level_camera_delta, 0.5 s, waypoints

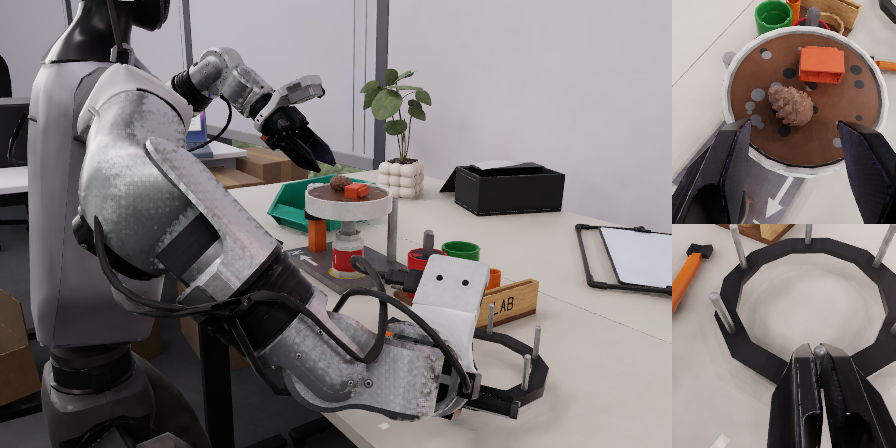R 112 275 454, 39 48 78, 89 0 -45, 5. L -21 156 829, 69 65 -30, -40 0 -92, 46. Camera 327, 0 29 96, 100 0 0

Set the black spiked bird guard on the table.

R497504495499500501495 L500500500500499500499
